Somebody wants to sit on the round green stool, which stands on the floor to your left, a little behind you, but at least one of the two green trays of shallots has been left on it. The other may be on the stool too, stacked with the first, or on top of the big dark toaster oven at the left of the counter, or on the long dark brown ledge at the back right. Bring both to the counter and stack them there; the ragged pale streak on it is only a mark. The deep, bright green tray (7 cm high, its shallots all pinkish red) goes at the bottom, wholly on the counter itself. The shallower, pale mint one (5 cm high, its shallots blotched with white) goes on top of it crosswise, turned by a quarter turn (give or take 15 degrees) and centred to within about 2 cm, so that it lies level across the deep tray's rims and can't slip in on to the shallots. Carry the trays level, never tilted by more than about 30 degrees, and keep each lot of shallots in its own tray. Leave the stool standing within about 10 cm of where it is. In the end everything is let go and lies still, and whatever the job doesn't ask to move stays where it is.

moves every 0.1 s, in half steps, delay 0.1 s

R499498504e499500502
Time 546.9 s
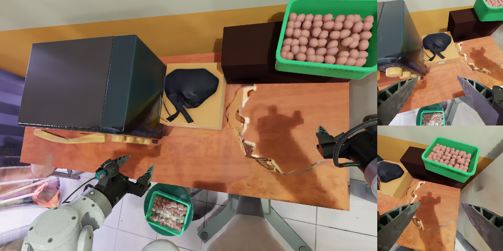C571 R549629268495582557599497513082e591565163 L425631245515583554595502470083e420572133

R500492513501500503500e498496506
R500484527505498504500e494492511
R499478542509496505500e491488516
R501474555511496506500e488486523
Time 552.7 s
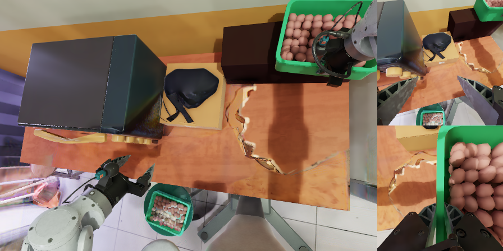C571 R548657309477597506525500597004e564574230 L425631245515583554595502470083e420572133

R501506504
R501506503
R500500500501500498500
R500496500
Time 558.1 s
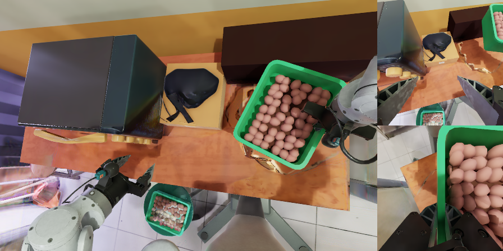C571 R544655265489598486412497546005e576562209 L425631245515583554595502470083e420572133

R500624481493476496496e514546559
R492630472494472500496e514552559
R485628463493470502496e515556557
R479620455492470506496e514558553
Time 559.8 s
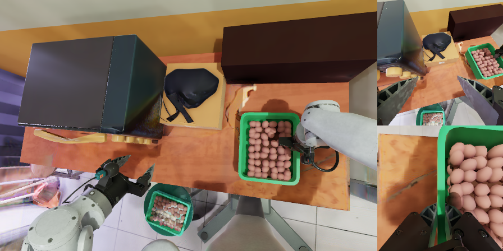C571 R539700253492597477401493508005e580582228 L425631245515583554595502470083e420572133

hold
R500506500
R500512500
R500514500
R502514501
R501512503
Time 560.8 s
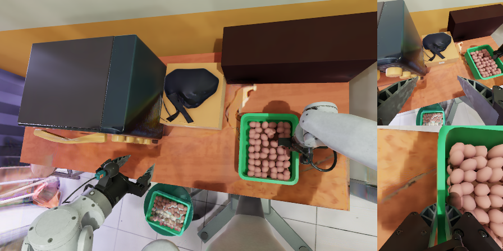C571 R539704252491597477401493508005e580585230 L425631245515583554595502470083e420572133

R501510503
R500508500
R500508500
R500510500
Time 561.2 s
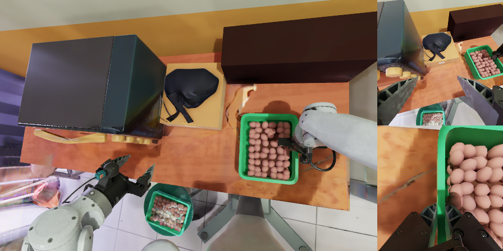C571 R539705253491597477401493508005e580586230 L425631245515583554595502470083e420572133

R502512501
R503514499
R503510499
R504506499
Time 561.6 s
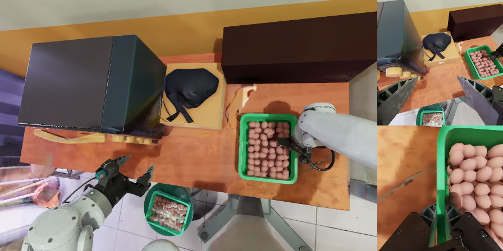C571 R538707253491597477401492508005e580587231 L425631245515583554595502470083e420572133

R505506497
R505506497
R505506497
R505506497
R505506497
R505506497
R505506497
R509506499499500497514
R511506497499500497514
R511506497499500497510
R509504497
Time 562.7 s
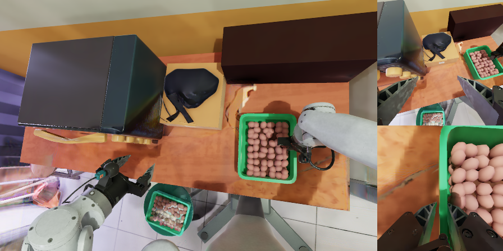C571 R538707253491597477401493508016e580586231 L425631245515583554595502470083e420572133

R508486496
R508468496
R509448499
R509440499
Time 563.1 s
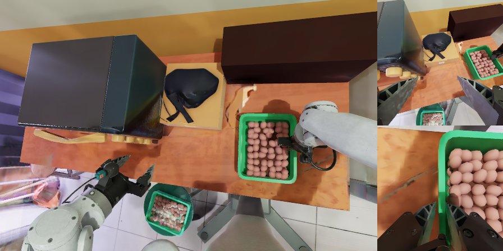C571 R538701253491597477401492508017e580583228 L425631245515583554595502470083e420572133

R528432505503506490540
R546428509505512485540
R563426514505516478540
R572424517504518474532
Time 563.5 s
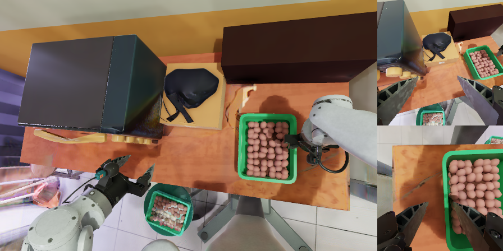C571 R545687254497598478401500516062e580573220 L425631245515583554595502470083e420572133

R575424520505520472520
R577422521505522472507
R576424519503522472500
R574426518502520473500e485474474
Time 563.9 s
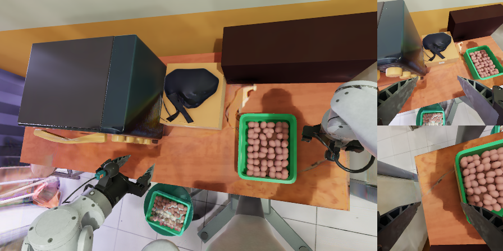C571 R558671257511597479406517531081e576565213 L425631245515583554595502470083e420572133

R560442515501516477500e493486483
R546456513501514484500
R530478506499508491500
R516492501
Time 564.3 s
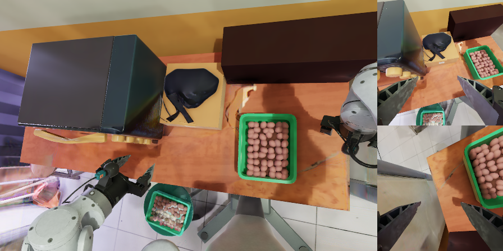C571 R567662260519596479412526539081e574562210 L425631245515583554595502470083e420572133

R509500497
R508500496
R508500496
R505500497
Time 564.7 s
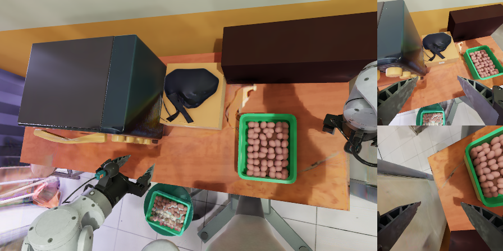C571 R567662260520596478412527539081e574562210 L425631245515583554595502470083e420572133

R504500499
hold
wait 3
L496502501e500502500
L483508501e496504499
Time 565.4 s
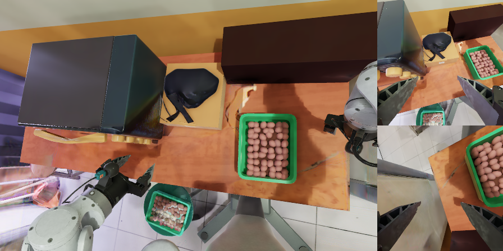C571 R568662259520595478412528539082e574562210 L425631245515583554595502470083e420573133

L466516500503498503500e493508496
L451526495e490514492
L442536490503500503500e487518489
L435546485e484522491
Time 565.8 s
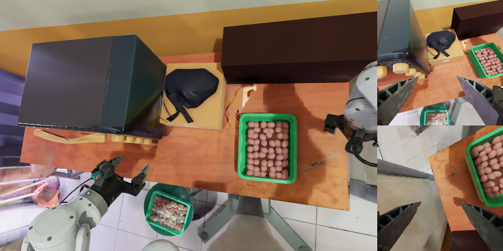C571 R568662259520595478412528539081e574562210 L415636244512583555595506470083e418575132

L435560479501502503500e482524490
L438572469499504504500e483526488
L448584460496506501500e483528488
L459592453494508500500e482530490
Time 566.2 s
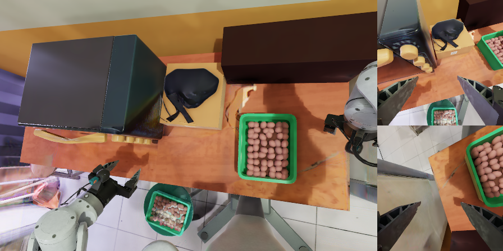C571 R568662259520595478412528539081e574562210 L402651238510584554594510467083e415579130

L469598446492512499500e483530488
L484600440490514497500e484530491
L498600436489516496500e484530491
L508596435489518496500e486528491
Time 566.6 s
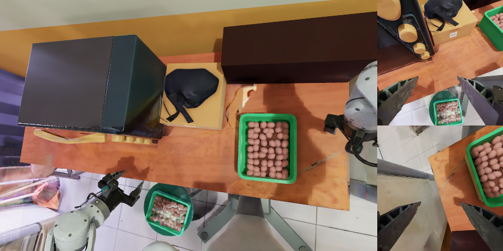C571 R568662259520595478412528539081e574562210 L397668227514587548590509458083e412584129

L518586439489518494500e487524494
L522574444489518494500e489522494
L522560452491516495500e490518497
L520544464494510494500e492514498
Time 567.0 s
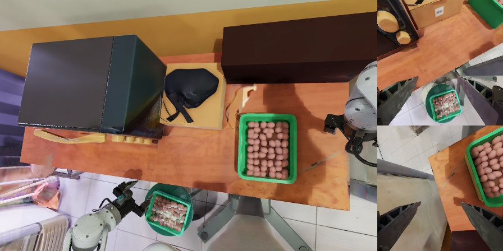C571 R568662259520595478412528539081e574562210 L400685215521590538584503445083e410589127

L513526479495506496500e496508499
L506510494e498504499
hold
hold
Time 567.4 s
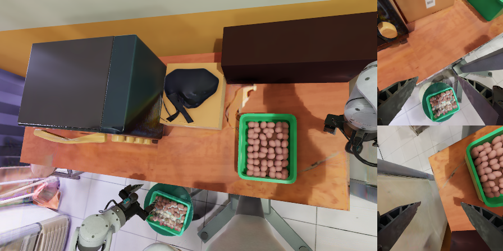C571 R568662259520595478412528539082e574562210 L402689211524591535582500442083e409591127

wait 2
L496504499e501504498
L486512498502500501500e497512495
L472526495504498506500e494524492
L461540491504498508500e490534491
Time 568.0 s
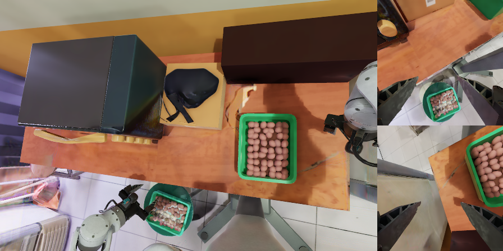C571 R568662259520595478412528539082e574562210 L399692210523591535581502442083e408594126

L455556490504500508500e486546491
L450572486503500509500e482558492
L454588481503502509500e482566492
L459602476501506511500e480574496
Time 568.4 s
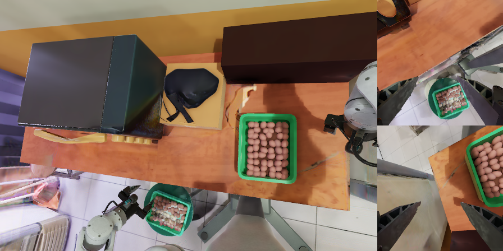C571 R568662259520595478412528539082e574562210 L389707206516592537580510441083e405604125

L469616471496512511500e479580501
L482624471496518511500e478582510
L493632470494522511500e478582516
L504636468491528510500e478584522
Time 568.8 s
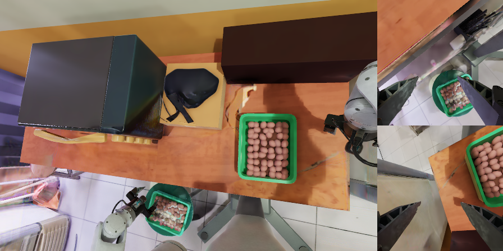C571 R568662259520595478412528539082e574562210 L383732199511594531570515430083e401620127

L514634471491536510500e477582530
L519628473490540511500e480578536
L523622474488546511500e481572540
L523612476488550511500e481566544
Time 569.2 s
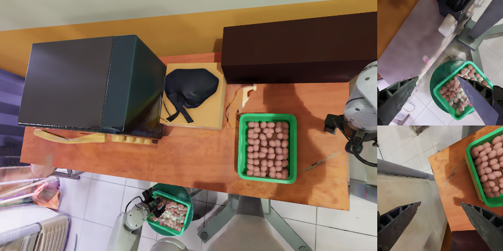C571 R568662259520595478412528539082e574562210 L386758192510597520545514412083e397635133

L516598478490552511500e483558547
L511586478488552511500e484550548
L502574480488552511500e484542548
L495562484491550510500e488534544
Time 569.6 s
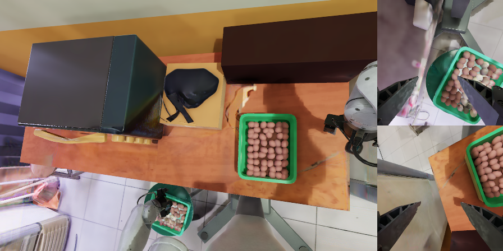C571 R568662259520595478412528539082e574562210 L388777187506599509506508401083e394645142

L489548484491544510500e489528539
L485538487491538508500e491522535
L486528491494532506500e493516529
L485518495496524505500e495510522
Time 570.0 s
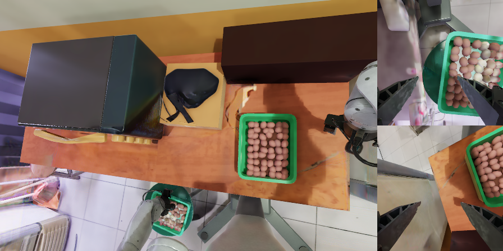C571 R568662259520595478412528539082e574562210 L385785183501600501477502403083e392650148

L492510498497514503500e496506511
L496504499e498504506
hold
hold
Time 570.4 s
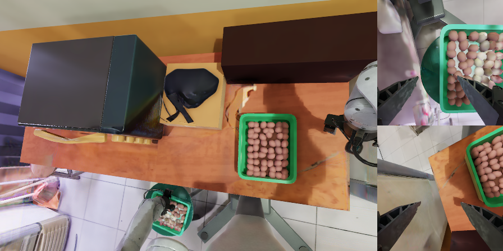C571 R568662259520595478412528539082e574562210 L384786183500600500471500404083e391651150

hold
hold
L498506499500500500460
L497512497500500500460
L501514496501500498460
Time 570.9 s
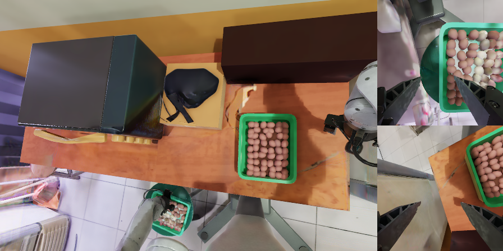C571 R568662259520595478412528539082e574562210 L383787183500600500471500404059e391651151

L504514495501500498471
L501514496500500500483
L502514494498500499494
L504516495
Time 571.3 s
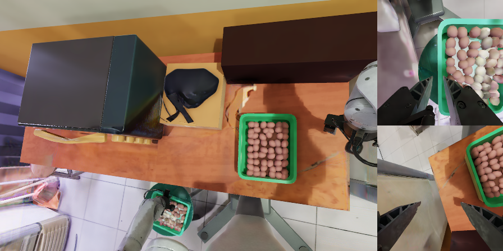C571 R568662259520595478412528539082e574562210 L382790182500600500471500404021e393654151

L501518496
L503522497
L504524499
L508526502
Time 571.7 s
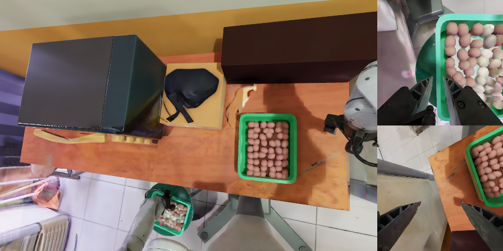C571 R568662259520595478412528539082e574562210 L382793182499600499471499404021e395657153

L506526506
L506526506
L507528504
L508528502
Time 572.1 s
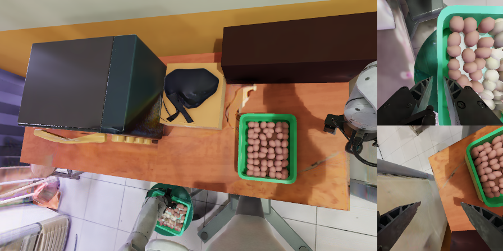C571 R568662259520595478412528539082e574562210 L382798183499600499471499404021e397662155

L508528501
L506528500
L506526500
L506516500
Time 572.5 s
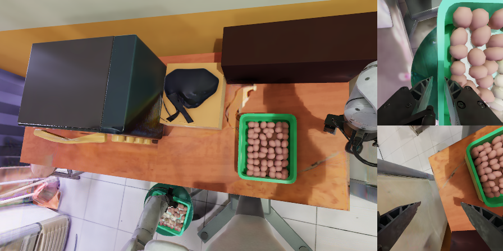C571 R568662259520595478412528539082e574562210 L382804183499600499471499404021e400667157

L506512500
L506514500
L504510493501500498479
L502504486501500498479
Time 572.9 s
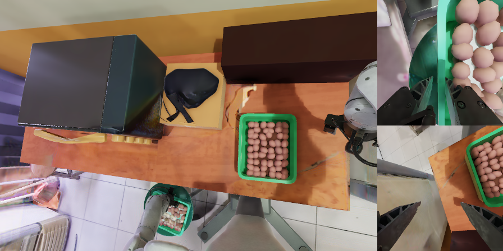C571 R568662259520595478412528539082e574562210 L382806182499600499471499404009e401669159

L503502490501500498492
L505502491
L505502491
L504496493
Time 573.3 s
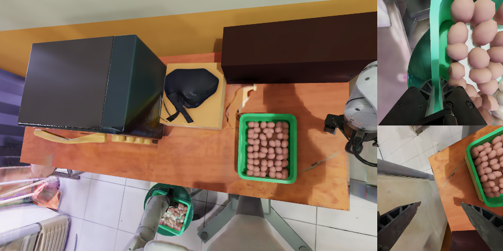C571 R568662259520595478412528539082e574562210 L382806182500600500470500404004e401668158

L504490493
L502480492
L492470493497500503497
L490468492
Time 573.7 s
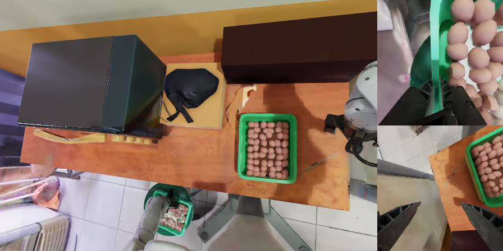C571 R568662259520595478412528539082e574562210 L383803182500600500471500404004e400666156

L494472494
L494484494
L492492493
L493496496
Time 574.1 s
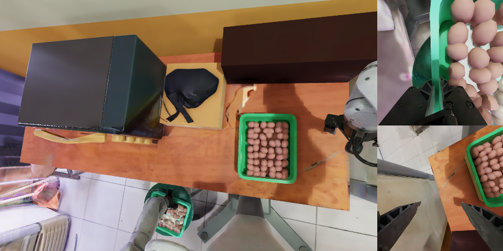C571 R568662259520595478412528539082e574562210 L383799181500600499470500404004e398663154

L495498496
L495498496
L495498496
L497498497
hold
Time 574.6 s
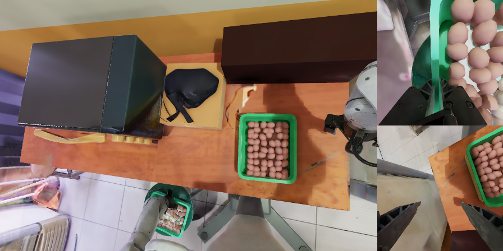C571 R568662259520595478412528539082e574562210 L383799181500600499471499404004e397662154

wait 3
L496480499
L496458499
L487428496498506499497
L482410492498510499497
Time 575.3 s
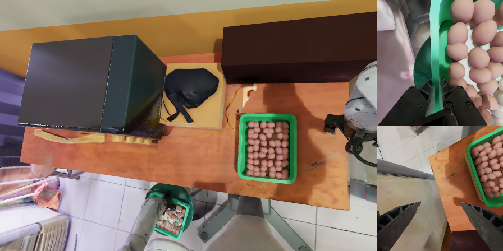C571 R568662259520595478412528539082e574562210 L382791181501600499470499404004e393653153

L475396492499514502497
L479388493500514500497
L487386496498516499497
L489386494497518501497
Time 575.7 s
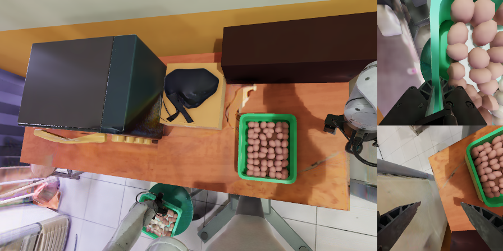C571 R568662259520595478412528539082e574562210 L377769181500600499462499407004e385633151

L497386497498516499497
L498386499498514499497
L499384504500512500497
L501384511500512500497
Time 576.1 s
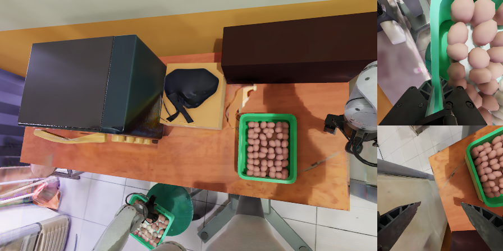C571 R568662259520595478412528539082e574562210 L378746183500600498451499413004e386614147

L506386519502512501497
L509386524501512503497
L514388528501512503497
L517388531502512501497
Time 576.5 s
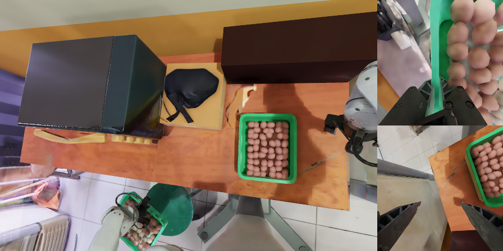C571 R568662259520595478412528539082e574562210 L381724187501600498443499418004e394602137

L520390534504512501497
L522392537503512503497
L527394540501512503497
L529396541501512504497
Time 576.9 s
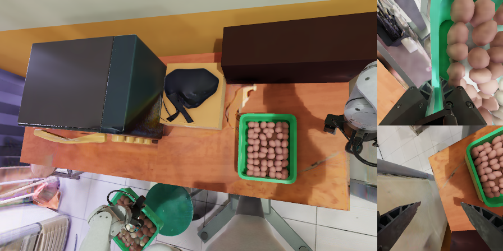C571 R568662259520595478412528539082e574562210 L387702195502600498437500423004e400594133

L530398543503514505497
L532400544503514505497
L535402547501512504497
L537404548501512504497
